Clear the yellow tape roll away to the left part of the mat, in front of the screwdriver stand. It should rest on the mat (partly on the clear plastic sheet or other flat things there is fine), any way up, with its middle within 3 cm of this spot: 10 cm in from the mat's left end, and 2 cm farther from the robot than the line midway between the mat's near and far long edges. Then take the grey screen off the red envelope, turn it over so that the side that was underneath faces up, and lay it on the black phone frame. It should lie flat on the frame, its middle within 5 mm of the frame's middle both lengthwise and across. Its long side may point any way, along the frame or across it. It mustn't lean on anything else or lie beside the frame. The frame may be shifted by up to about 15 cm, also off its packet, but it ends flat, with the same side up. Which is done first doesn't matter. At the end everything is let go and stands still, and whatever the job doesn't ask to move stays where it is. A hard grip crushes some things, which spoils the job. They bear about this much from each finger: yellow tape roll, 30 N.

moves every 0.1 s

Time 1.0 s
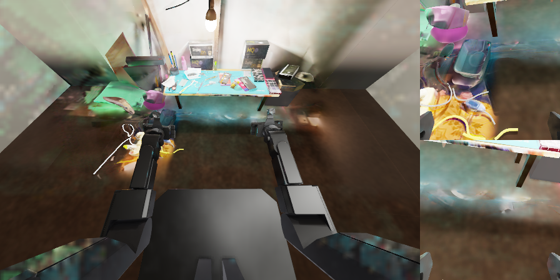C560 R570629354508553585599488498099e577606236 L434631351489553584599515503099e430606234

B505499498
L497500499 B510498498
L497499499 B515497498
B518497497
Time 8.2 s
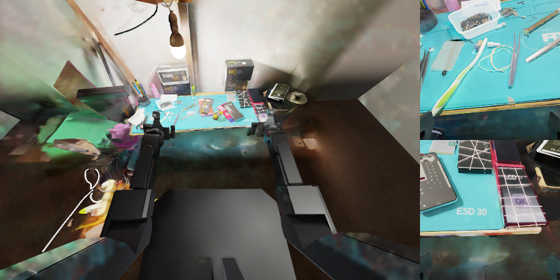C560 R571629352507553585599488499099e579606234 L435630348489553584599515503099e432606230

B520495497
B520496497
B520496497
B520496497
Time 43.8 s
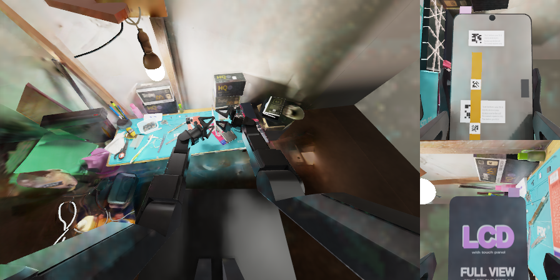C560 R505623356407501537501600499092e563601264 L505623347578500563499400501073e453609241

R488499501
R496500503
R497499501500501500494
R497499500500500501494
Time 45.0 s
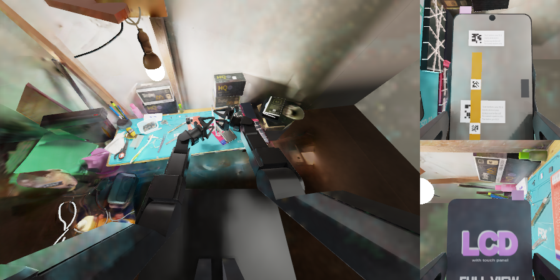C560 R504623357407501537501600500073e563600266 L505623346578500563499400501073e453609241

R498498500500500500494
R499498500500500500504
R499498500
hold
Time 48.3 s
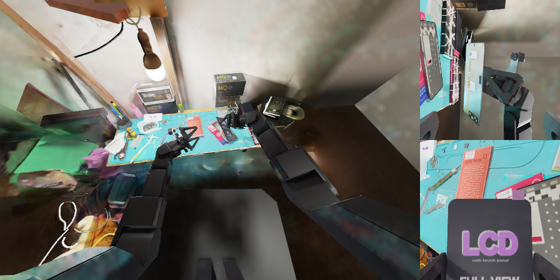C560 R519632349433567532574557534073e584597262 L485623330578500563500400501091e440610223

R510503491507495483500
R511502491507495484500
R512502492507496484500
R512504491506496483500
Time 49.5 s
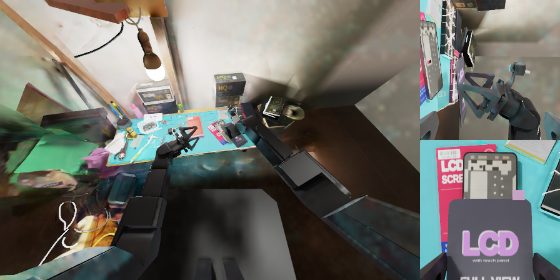C560 R529641345474587543586500552073e589595262 L485623330578500563499400501091e440610223

R495505509
R495505508
R496506507
R497506507
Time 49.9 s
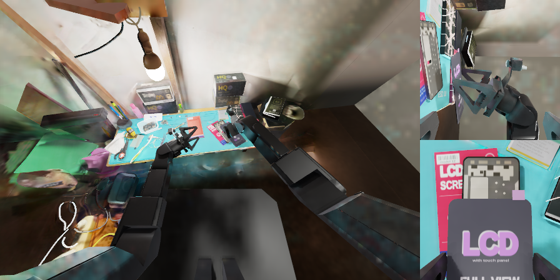C560 R527642347474587543586500552073e587595264 L485623330578500563499400501091e440610223

R497505507
R498502506
R499501503
R499500503
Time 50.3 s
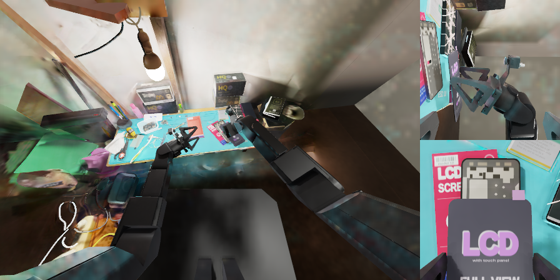C560 R527644349474587542586500552073e586595265 L485623330578500563499400501091e440610223

R499499503
R499499503
R499499503
R499499502
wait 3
R495507507
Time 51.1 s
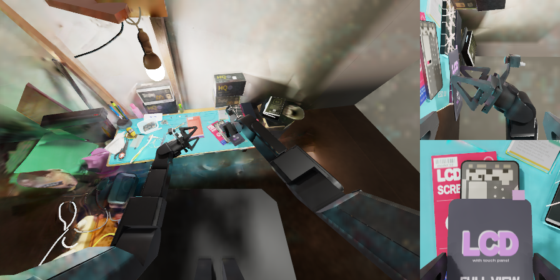C560 R526644350474587543586500552073e585595267 L485623330578500563499400501091e440610223

R491514515
R489518517
R492517514
R496516511498502499500
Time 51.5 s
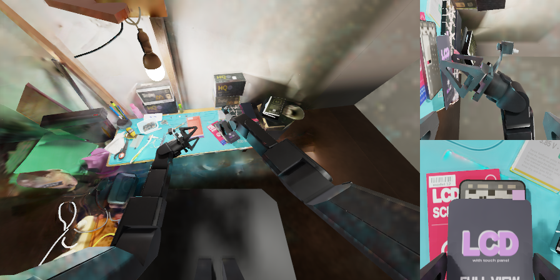C560 R521649356474586543586500552073e579593272 L485623330578500563499400501091e440610223

R500511505
R499508504
R499508505
R497507506
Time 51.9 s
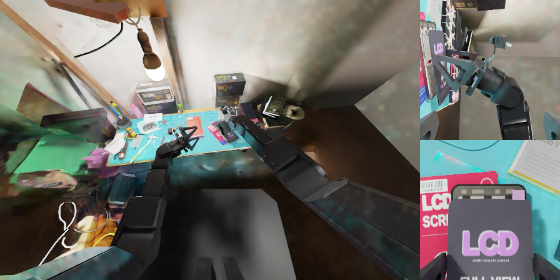C560 R521652358475587543586500551073e576592275 L485623330578500563499400501091e440610223

R497505505
R498505504
R499506504
R498506504
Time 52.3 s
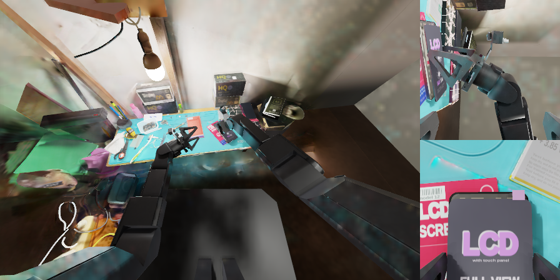C560 R520653360475587543586500551073e574591277 L485623330578500563499400501091e440610223

R497506504
R499504502
hold
hold
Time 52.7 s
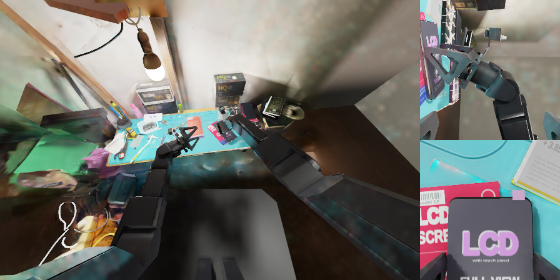C560 R519654361475587543586500551073e573591278 L485623330578500563499400501091e440610223

hold
R501501500500500500516
R501501500500500500516
R501500499500500500511
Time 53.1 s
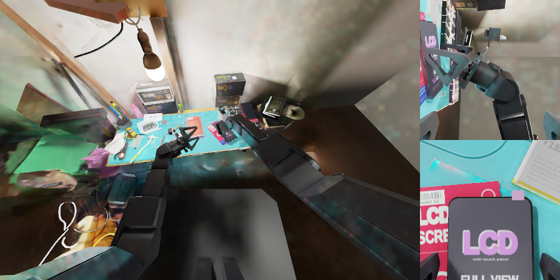C560 R519654361474587543586500551087e573591278 L485623330578500563499400501091e440610223

hold
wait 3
R503489494
R506478489
R510464485
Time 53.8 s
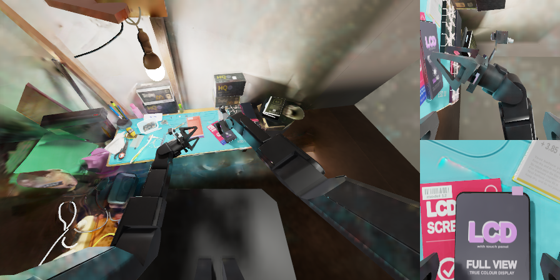C560 R519651359475587542586500552087e575591277 L485623330578500563499400501091e440610223

R513457481
R507468490503500503500
R501482499503500503500
R500495500
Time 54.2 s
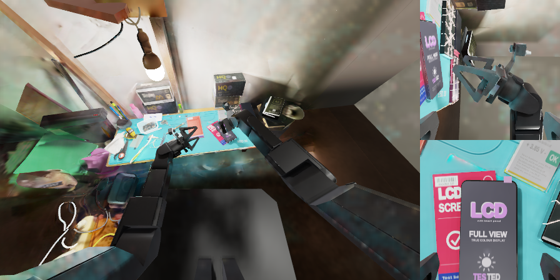C560 R523641354476587543585499552087e582593271 L485623330578500563499400501091e440610223

R500497500
R500498500
R501498500
hold
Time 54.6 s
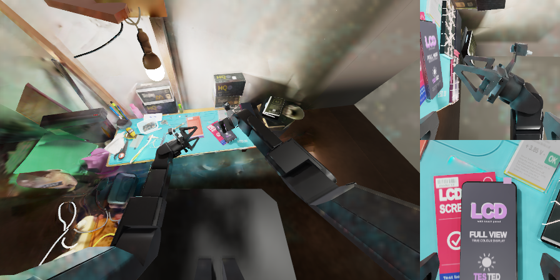C560 R523640354475587543586499552087e582593271 L485623330578500563499400501091e440610223

hold
hold
hold
hold
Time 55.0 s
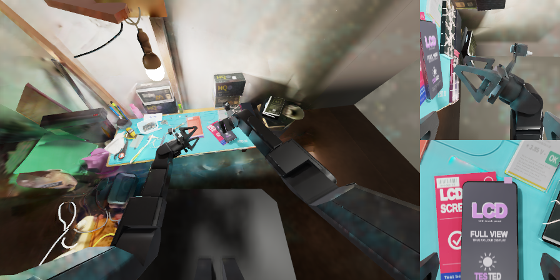C560 R523640354474587543586500551087e582593271 L485623330578500563499400501091e440610223

hold
hold
hold
hold
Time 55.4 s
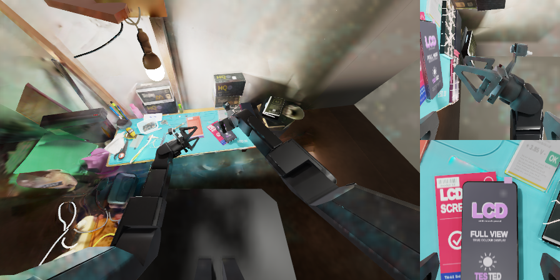C560 R523640354474587543586500551087e582593271 L485623330578500563499400501091e440610223

hold
hold
hold
hold
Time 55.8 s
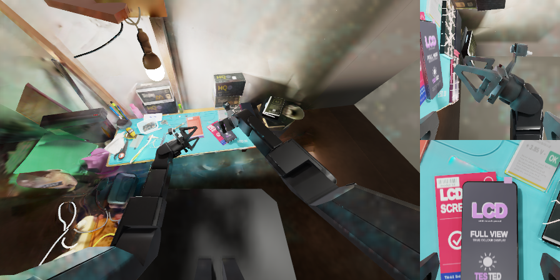C560 R523640354474587543586500551087e582593271 L485623330578500563499400501091e440610223

done
